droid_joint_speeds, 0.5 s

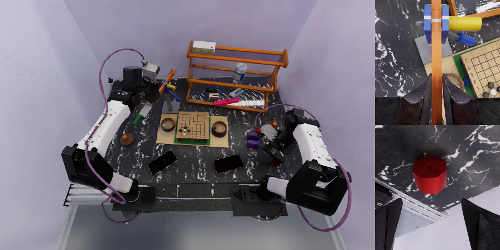R joints -20 72 50 -67 0 -68, 158 -395 85, 2 -1 -100, 74 -67 2, 80. L joints -13 86 78 -27 10 6, 416 181 241, 75 -35 -56, -42 -91 1, 12. Camera -117 18 845, 51 3 -86, 0 -100 -4

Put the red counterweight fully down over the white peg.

[0.00, 0.00, 0.00, 0.00, 0.00, 0.00, 0.12, 0.00, 0.00, 0.00, 0.00, 0.00, 0.00, 1.00]
